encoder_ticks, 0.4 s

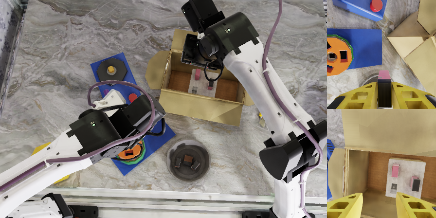R joints 32 120 129 -78 3 39, 403 -61 229, 34 15 -93, -11 -97 -20, 34. L joints -54 80 74 -60 -16 -94, 231 79 201, 45 -14 -88, 61 -68 42, 13. Camera -3 -5 935, 35 3 -94, 4 -100 -2
2412,3412,3521,1159,2082,2496,34,1431,2962,2886,1370,1866,982,13

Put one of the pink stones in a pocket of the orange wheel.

2425,3500,3508,1156,2183,2528,34,1403,3110,2971,1162,1772,962,0
